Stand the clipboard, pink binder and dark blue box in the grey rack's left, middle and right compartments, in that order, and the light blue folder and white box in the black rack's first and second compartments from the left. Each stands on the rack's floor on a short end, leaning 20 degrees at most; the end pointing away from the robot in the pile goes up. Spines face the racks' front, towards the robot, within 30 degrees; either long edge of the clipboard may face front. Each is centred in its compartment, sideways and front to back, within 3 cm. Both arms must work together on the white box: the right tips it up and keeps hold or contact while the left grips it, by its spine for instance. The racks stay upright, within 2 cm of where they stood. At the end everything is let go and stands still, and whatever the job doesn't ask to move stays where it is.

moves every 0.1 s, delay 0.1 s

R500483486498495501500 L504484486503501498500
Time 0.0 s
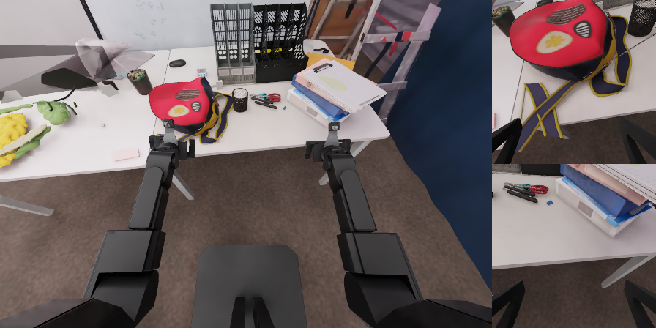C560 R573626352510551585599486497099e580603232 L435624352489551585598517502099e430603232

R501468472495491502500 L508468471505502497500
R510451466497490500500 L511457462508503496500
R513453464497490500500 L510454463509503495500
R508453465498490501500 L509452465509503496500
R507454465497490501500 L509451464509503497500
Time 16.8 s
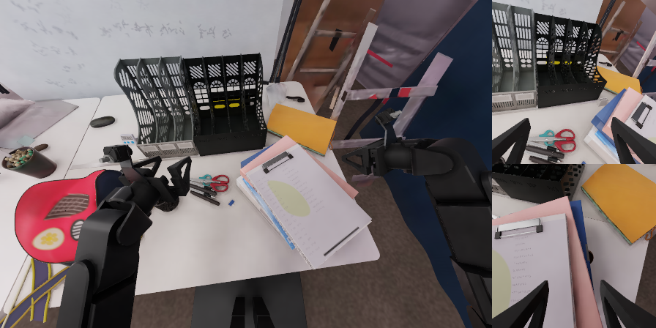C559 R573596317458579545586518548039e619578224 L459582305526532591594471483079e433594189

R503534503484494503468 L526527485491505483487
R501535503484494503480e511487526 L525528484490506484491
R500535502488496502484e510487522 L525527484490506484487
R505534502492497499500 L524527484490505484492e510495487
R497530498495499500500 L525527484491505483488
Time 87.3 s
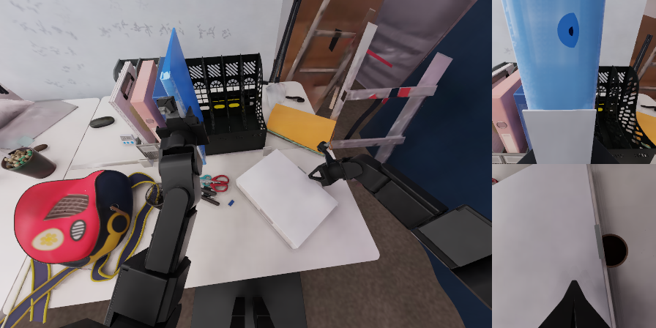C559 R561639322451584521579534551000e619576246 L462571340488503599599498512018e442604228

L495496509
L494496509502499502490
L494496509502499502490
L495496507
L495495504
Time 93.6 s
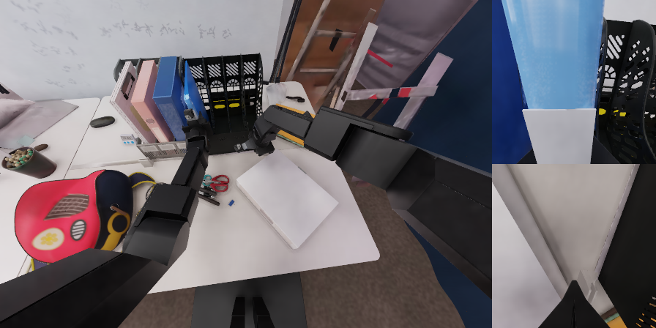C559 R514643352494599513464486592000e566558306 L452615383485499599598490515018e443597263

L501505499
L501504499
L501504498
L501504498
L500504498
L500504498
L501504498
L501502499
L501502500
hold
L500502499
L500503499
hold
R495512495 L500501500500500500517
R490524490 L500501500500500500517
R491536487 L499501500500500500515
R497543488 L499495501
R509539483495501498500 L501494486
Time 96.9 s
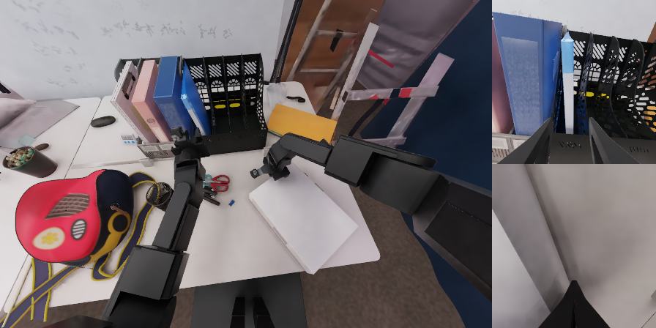C559 R532658329500600502462498592000e583568294 L455603348488506599598485513037e440603227

R520504466e531512473 L510493479495504493506
R516504467 L508492481497503494500
R519506466 L508494481497503494506
R521503466 L512494480495504492505
R519503469 L510493482497502494500
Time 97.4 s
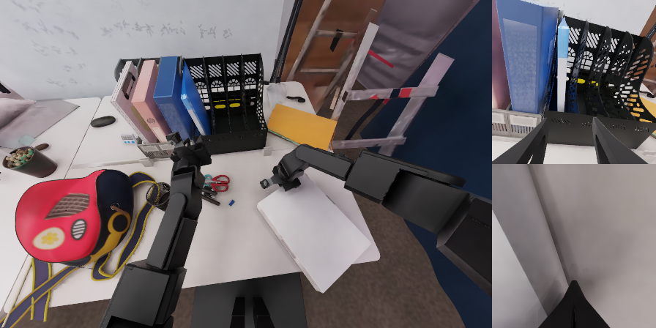C559 R540657319499600503462497593000e594570287 L460604339495519598596475510046e440603219

R514505475 L511494480497502493506
R505503482 L515496476494504491506
R500487488 L516495473494504491508
R499473491 L514494476496503491506
R498470498 L511492483497502492500
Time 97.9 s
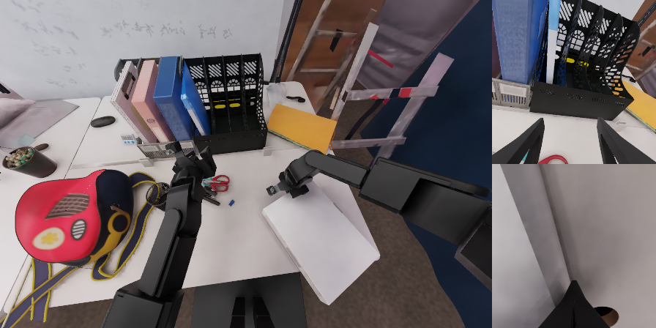C559 R544653313500600500463501593000e601570282 L466605328504530595593463507056e441602210

R498468495503500502514 L513494480495503492506
R500466489505501502506 L515495476494504490505
R500476490504501503500 L510494482497502493500
R502486479506501503504 L508494485498501495506
R506491465509503503509 L511495484496502493506
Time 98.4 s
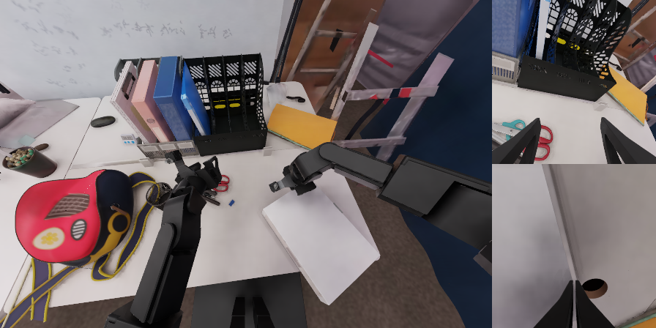C559 R543640313499600510466491594005e610567276 L471606320513538591588453507063e442601203

R508492452508501504506 L512496481496503492500
R509492453508501503510 L511495482496502493506e499496487
R504488459510502504510 L510495483496502494505
R504488456510502504506e522503454 L512493482497504493500
R504494465505501503500e514503466 L505496487498502496500
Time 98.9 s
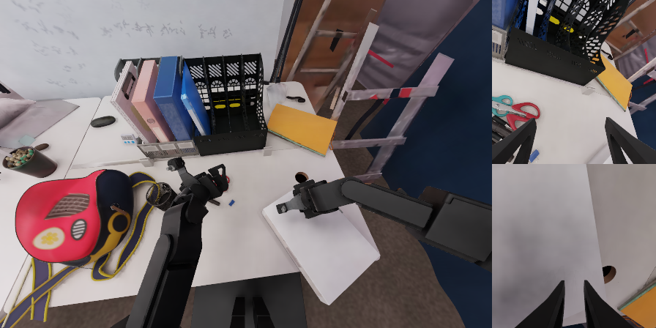C559 R548637295497595530470470591019e620568260 L478607311524545586581442508070e443599198

R503494464504501503510 L505496489498501497506
R507491467509503503510 L509496487496502495506
R509492454508502503505 L512497482495503493500
R506498460502501502500 L507496488498501495500
R503497463503501503510 L508496490498501495505e498497495
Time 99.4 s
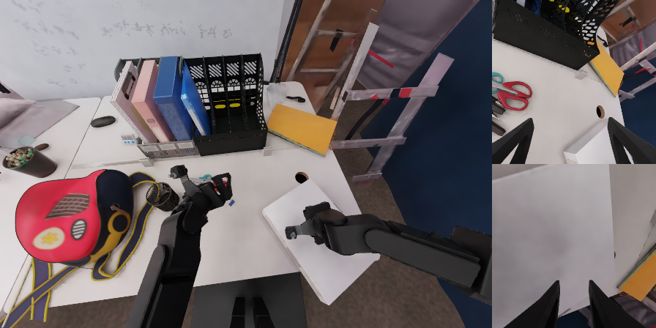C559 R552635281496590543474457587028e626568244 L481608304531550581578438509075e443598194

R505494464509503503510 L512497488496502493505e498498495
R509498445505502502506 L513497484496503494500
R505502457 L506498489498501496500
R505500465502501502514 L508498490497501496500
R507496467509503503514 L511499489496502495500
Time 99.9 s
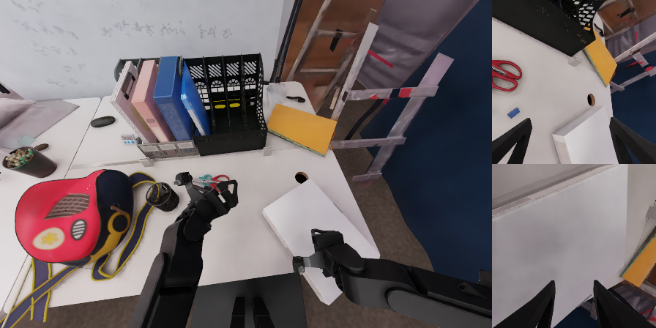C559 R553631271494579561481439577043e630566232 L487609299538553576572432511079e443597191

R511503447505503501508 L515498486496503492500
R508506457 L510498490497501495500e498498496
R510507465502502500515 L509498491497501496500e498498498
R512503466508503501515 L514497490497503494500
R515510448504503499508 L513500488496503494500
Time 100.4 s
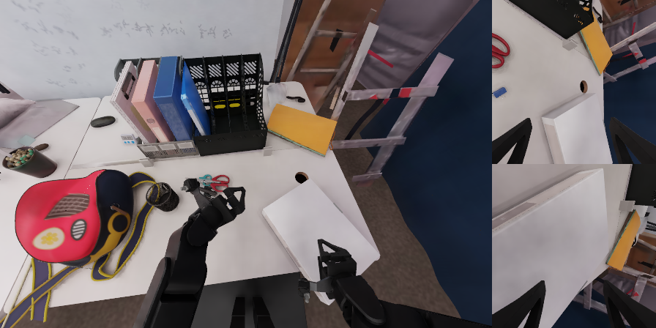C559 R555629257493567574489426566064e630566222 L493611294547554570565425515079e444596190

R512511459 L509500491497502496500
R510509465502502499515e497498475 L510501492497501496500
R509504465508503501515e495500471 L515502491496502494500
R512512448505504500509 L519504487494502492500e502499497
R510511465502502498500 L512505491495501495500e498499499
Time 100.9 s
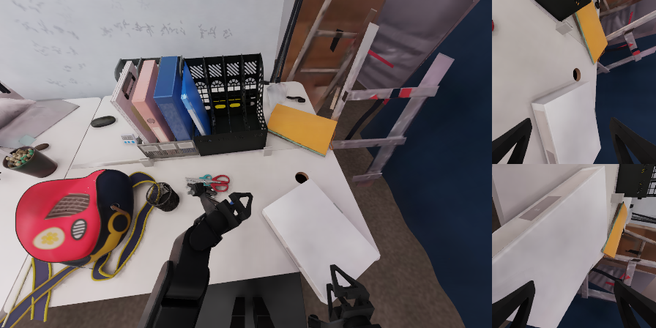C559 R559631240494555583493417555079e628566210 L500611289556553563557419518079e445596188

R510512466502502498515 L512507491496503497500
R509506465508503501515 L516508489495503495500
R511513454506503499509 L519510487493503494500
R512522459507503499507 L523511485492503492500
R513528470509504499506e473512465 L528511484491504490500e506500500
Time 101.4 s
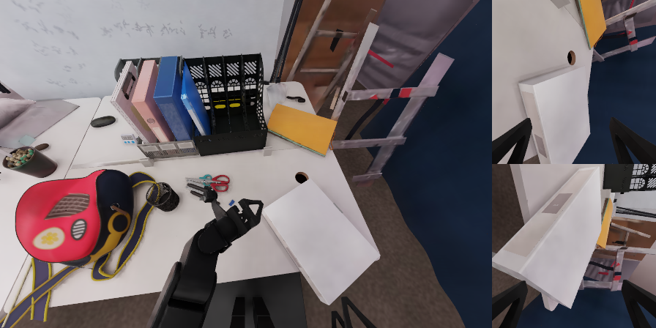C559 R561634225496542591498409542096e621570199 L508615284564553555550416522079e446596188

R511536482508504497500e469517469 L528513483490504491500e503501502
R511536487504504496500 L522512486493504494500
R509530494504502497500 L517509491495503494500
R509517499503501497500 L510505496497501497500
R508515505503502497500e487506493 L509503497497501498500
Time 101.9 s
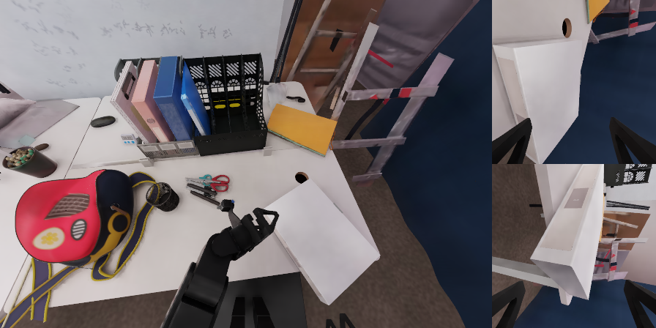C559 R562648220500532595499405532099e609578190 L519620277574550545540414530079e448596188

R506513504503502499500e486506491 L510501496497501496500e497502505
R506515499502503498500 L510503496497501496500e495502506
R504511497 L507504497
R507510501501502498500 L503504500499501500500
R506508504503502499500 L503503499499501499500
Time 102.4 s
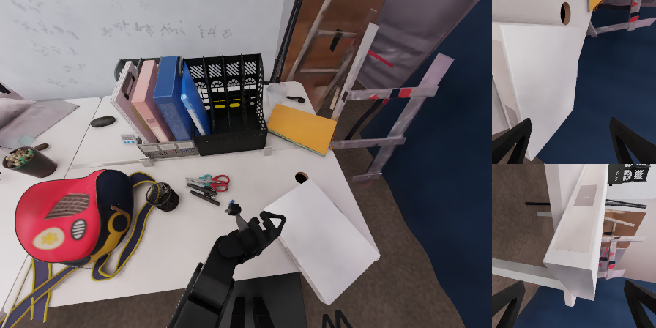C559 R563653221500528596500404528099e603582189 L523620274578548541536413533079e448596189

R504509503503502500500 L504502500499501498500
R505510502 L504503500e494503508
R506508502e491503495 L504502500499501499500e492503509
R506503502e495500494
R507501498500504498500 L497502502
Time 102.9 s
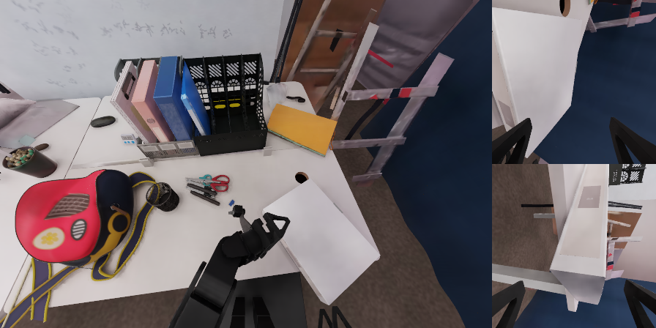C559 R562656223500524597501403524099e599585190 L526621273580546539533413535079e447597190

R505500497 L497501502
R504500497 L497501502
R504499497 L498501502
R505499497 L499500502
R504499497
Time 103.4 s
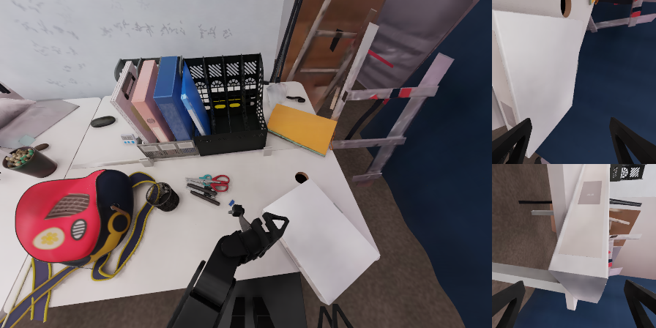C559 R563656224502523597500403523099e598585189 L525621274580546539534413535079e446597191

R502499496
R502499496
R501500497
hold
hold
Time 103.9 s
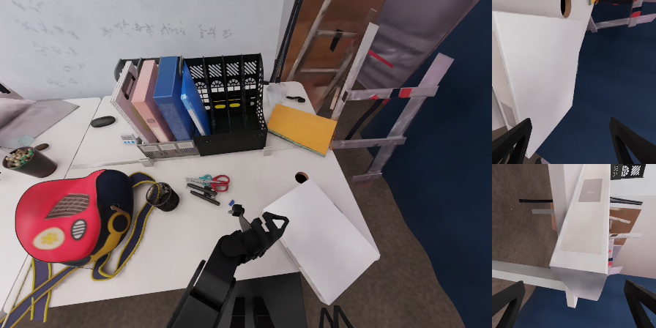C559 R563656223502524597500403524099e598585189 L525621274580546539534413535079e446597191

hold
R503500515503500500500
R506499529506500500500
R505500525505500499500
R505500532505500499500
R504500529504499499500
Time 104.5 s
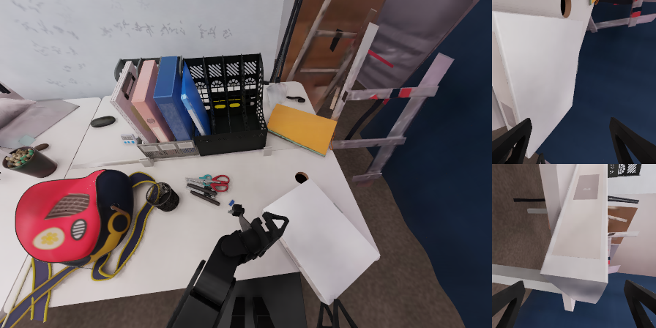C559 R565656228504520598500402520099e599586191 L525621274580546539534413535079e446597191

R503498529505498500500
R500498523504499500500
R497498519503499500500
R497498517
R498497519503499501500
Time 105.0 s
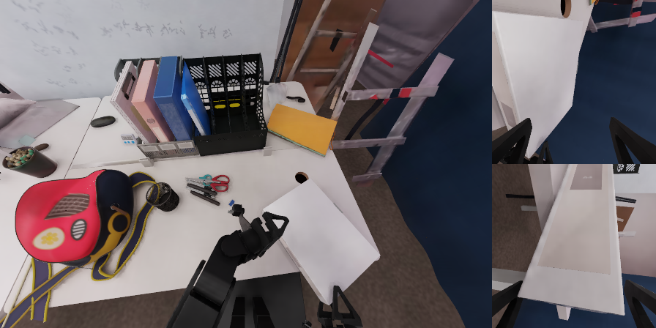C559 R566657235505518598498402518099e600587195 L525621274580546539534413535079e446597191

R498497519503499501500
R498497517503499501500
R497497516503498501500
R497498516503498501500
R498498515
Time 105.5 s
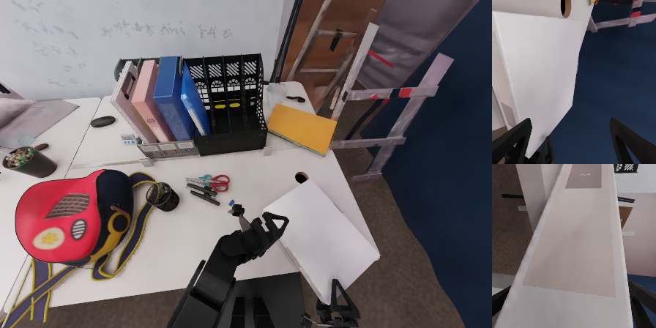C559 R566657239504516599499401516099e600587197 L525621274580546539534413535079e446597191

R498498512502499500460
R498498509501499500460
R498497508501499501460
R498497507502499501460
R498498507502499501460
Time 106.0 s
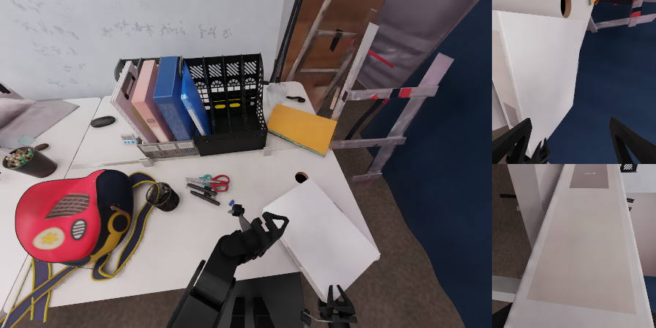C559 R567656241504515599499401515057e601587198 L525621274580546539534413535079e446597191

R498499507501499500460
R497499506501499500460
R499500503
hold
hold
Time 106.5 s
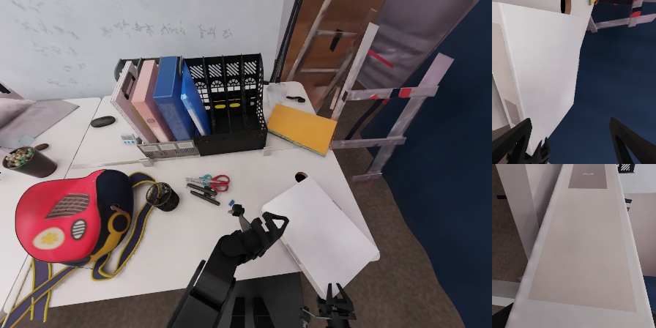C559 R566656243504514599499401514056e603587199 L525621274580546539534413535079e446597191

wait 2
R499486502498500502490 L504502501
R500473505496500504490 L507503501500499500500
R502465504494501508490 L511504501
R500465497491502512460 L514504500
R498467498490502513460 L515502502e505503508
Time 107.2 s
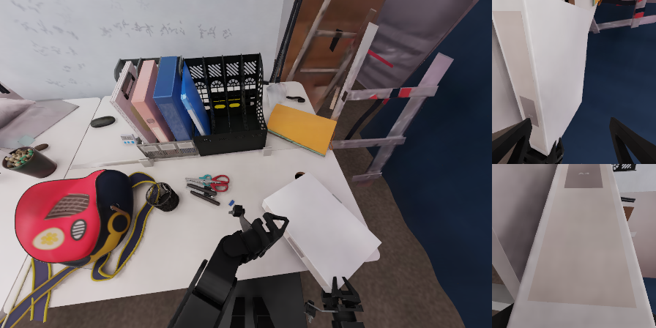C559 R568646248503522598506402521054e612580201 L527624274579548539535413535079e447597192

R499469499490502513460 L515501503500499499500e504504508
R499479497494501508490 L511500500
R499482497495501508490 L509502498
R500485497494502509490 L509502499
R501484497494501508490 L511501500
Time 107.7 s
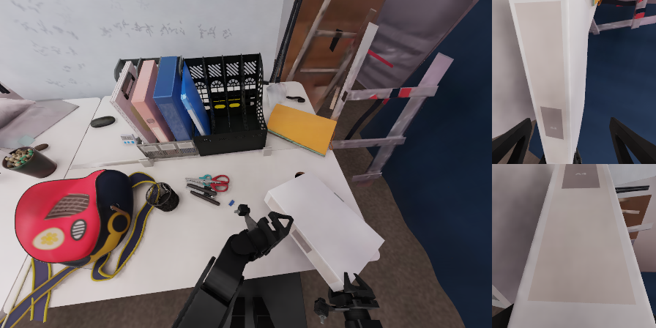C559 R569636250501533595522408532053e622572205 L530625275578548539536413535079e448599195

R501489497496501505490 L510498501
R500491498496501504490 L510497501500499498500e499502507
R501492500496501505490 L509498500e498502507
R502492500497501504490 L508499499
R501494498497501504490e505493499 L503503498
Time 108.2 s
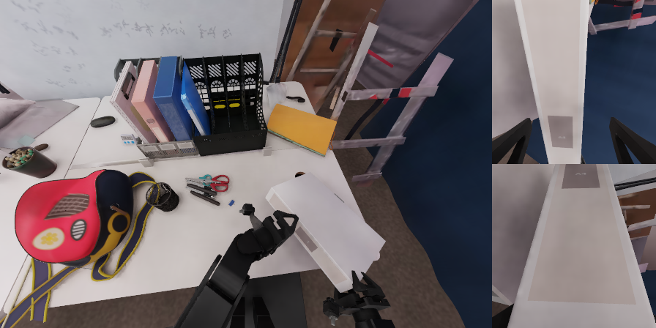C559 R570632250498538592528411537053e627567208 L533624276579546541533412535079e448599197

R501493499496502505490 L504503498
R503492501497501504490 L505502499
R503494500498501502490 L505501500e497502506
R501497498 L504499499e497501506
R499498498 L503499498
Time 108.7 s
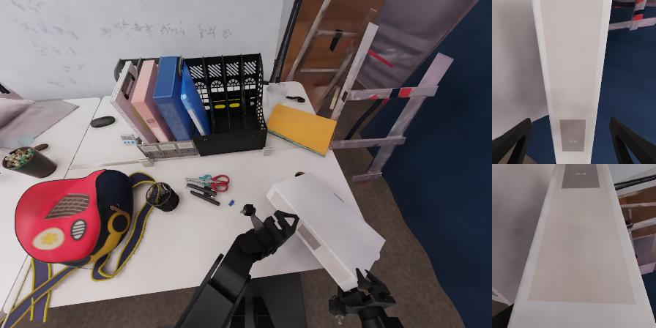C559 R571630251497541591532414540053e629565209 L534625276579546541533412535079e448600198

R499498498 L501500498
R499498498 L502500498
R499498498 L502499498
L502500498
hold
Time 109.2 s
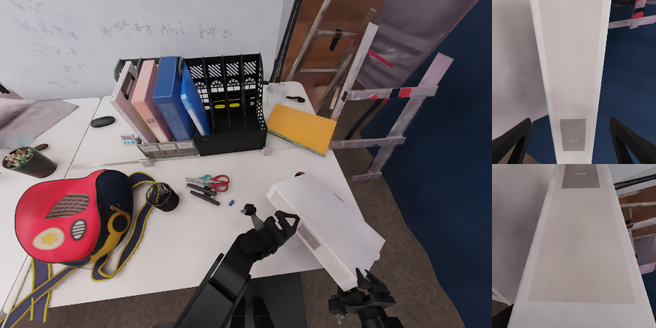C559 R570630251497541591532414540053e629565209 L534625276579547540534413535079e448600198

hold
hold
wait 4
L508505504500499500500
L515511509
L521514512499499500500
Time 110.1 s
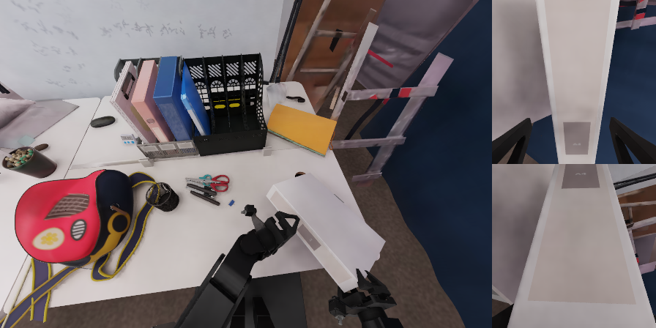C559 R570630251497541591533414540053e629565209 L536629276578548540534413536079e449601200

L523511516
L521510513e511506522
L517510510e505505521
L513509508
L507505505
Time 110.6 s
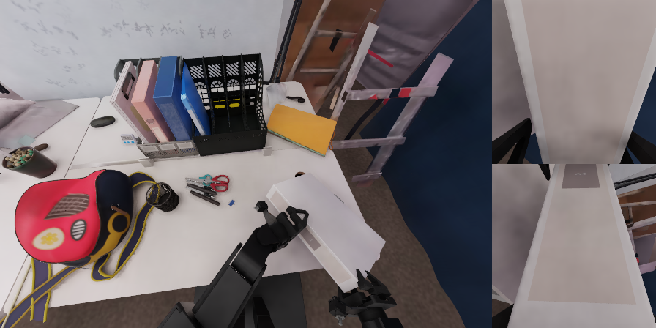C559 R570630251497541591533415540053e629565209 L544634282578548541534413536079e454603208

L509502504
L510500507e500502514
L510500508e499503518
L507501507
L505503505
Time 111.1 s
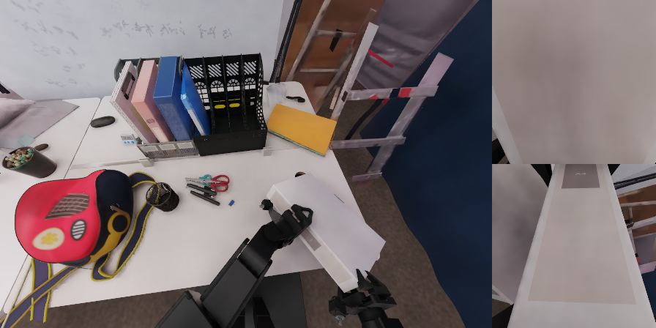C559 R570630251497541591533415540053e629565209 L549635284578547541533413537079e455604213

L506504504
L505502505e497502513
L505498505501499500460e497501512
L502498504502501501460
L497500502501500500460
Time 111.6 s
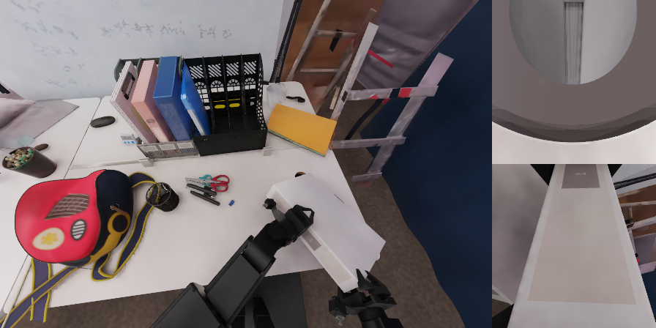C559 R570630251497541591533415540053e629565209 L551636284578547542533413537052e455604216

L497500502501500500460
L497501501500500501460
L497501501500500501460
L497500502
L497500502
L497500502
L497500502
L498501501
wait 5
R500500500500500500528
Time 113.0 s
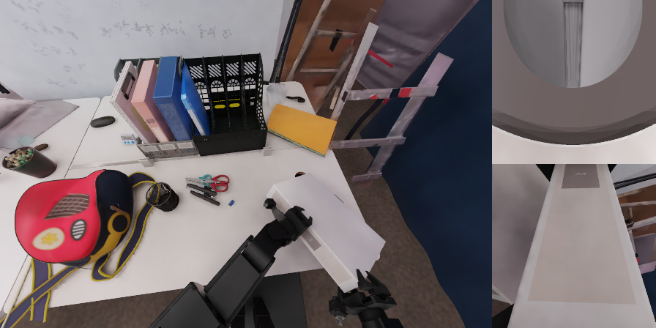C559 R570630251497541591533415540053e629565209 L551636284578547542533413536052e455604216

R500500500500500500528
R500500501500500500524
R500500501500500500506
L502499500
L502499499
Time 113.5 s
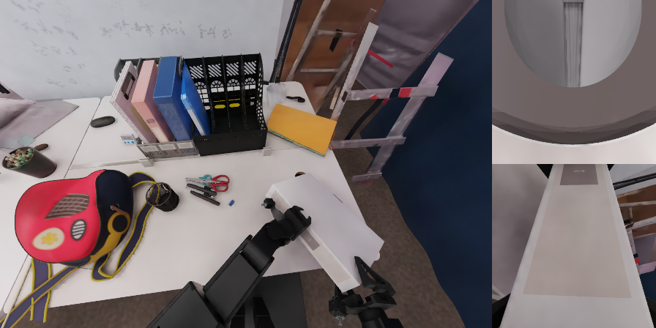C559 R570630251497541591533415540079e629564208 L551636285578547542533413536052e454604216

L502499500
L502499500
L502499500
R509498488
R516495476
R513499476
R516501475498499498500 Le494500507
R518497475 Le493500508
R515501477498499498500
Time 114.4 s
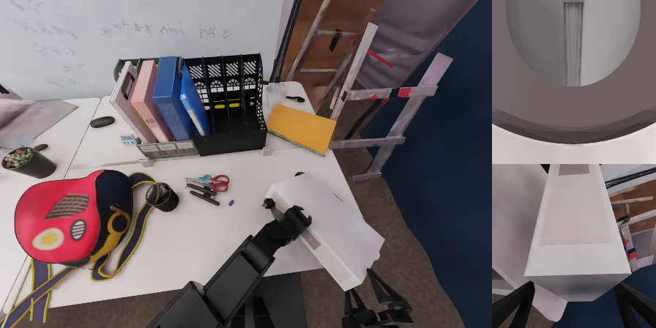C559 R576627241498540592537415538079e630561206 L551636285577547543532413537052e454604217

R516501477498498497500 L497486497
R516496476 L497470497
R515500476498499498500 L498470498
R509502487498499498500 L499461499505500497490
R503500499 L498453499505500499490e494500504
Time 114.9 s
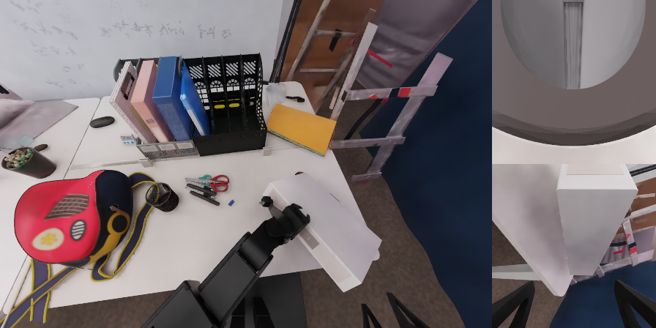C559 R581627232498542591535415540079e631558202 L547632284574553541538416540052e452604218

Re500496495 L502454500506500496490e495500506
R502500500e500496494 L498452503510499498490
R503500499 L488454505511497504490
L491453505512498502490
L491451505512499502490
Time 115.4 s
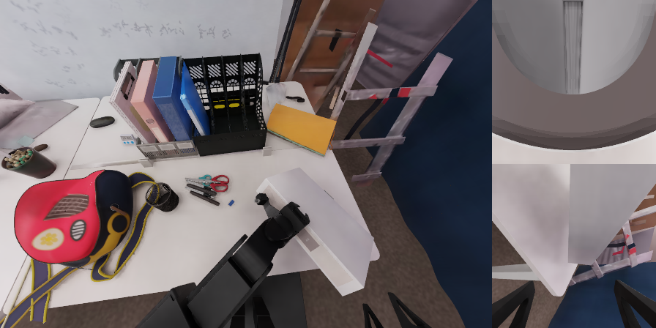C559 R582627232497541591534415540079e631557201 L540620284567556548545417534052e450604218

L487452505512498505490
L491452506513499502490
L490451505513499502490
L486453503512499505490
L490455504512500502490
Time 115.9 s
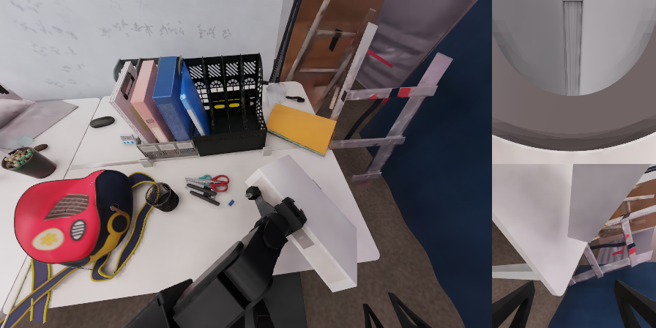C559 R582627232497542591534415540079e631557201 L530609285553562558559424527052e448604225

L491452505513500502490
Re499497494 L485455502513498506490
Re499497493 L491456502512500502490
L490457503512501503490
L483460505513499507490
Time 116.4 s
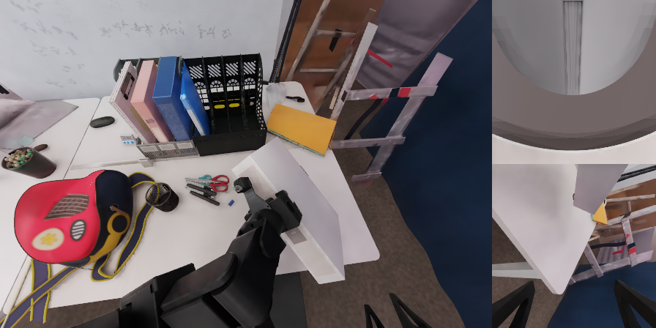C559 R583627232497542591533415540079e631556200 L520596287539561569569431521052e449604237

L492463506512502503490e511499508
L496477499507502505490
L492477504510500510490
L488479513511499512490e503502490
L485481521513498514490e501503479
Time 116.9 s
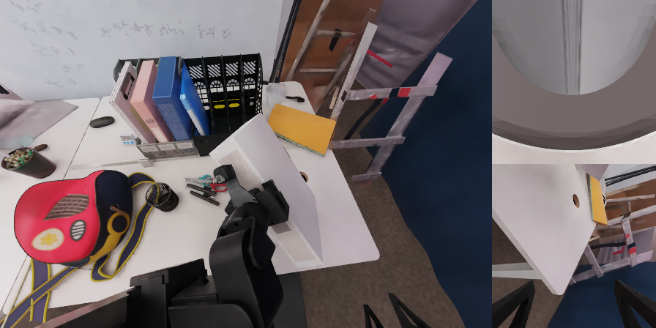C559 R582627232497542591533415540079e631556200 L511581294528548583581442506052e450603242

L477487519509494511490
L480486520510495511490
L478481525514495513490e489498506
Re499497494 L477480526514496513490e485497510
Re499497493 L474482525513495513490
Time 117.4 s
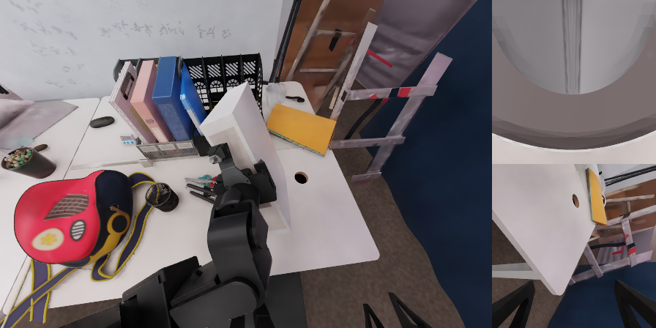C559 R582627232497542591533415540079e631556199 L500576304509539592592461507052e446603240

R500499498 L476480526514496514490
L477478526515496514490
L477479525515496514490
L478481526514497513490
L480482528513497513490
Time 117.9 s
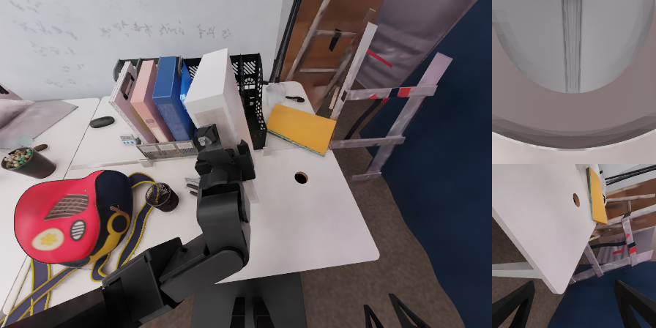C559 R582627232497542591533415540079e631556198 L487570316494519598598483510052e436600247

L484485533511497511490e480488525
L487489536509498509490
L493491523507499505490
L494493524506500504490
L497495527505501502490
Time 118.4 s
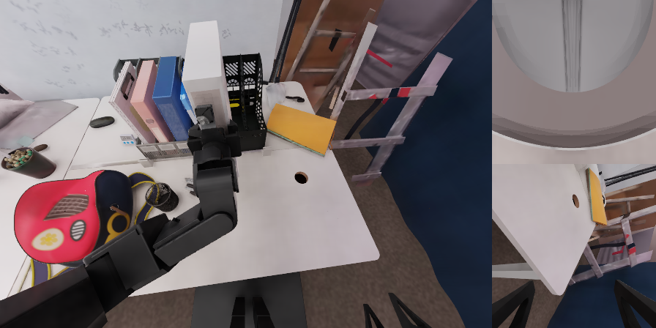C559 R582627232497542591533415540079e631556198 L482569329488508599599494512052e428595257

L496493530505500504490
Re499497494 L498490517505500503490
Re499497494 L500493513504501501490
L500494514504501501490
L499492516503501502490e500496508
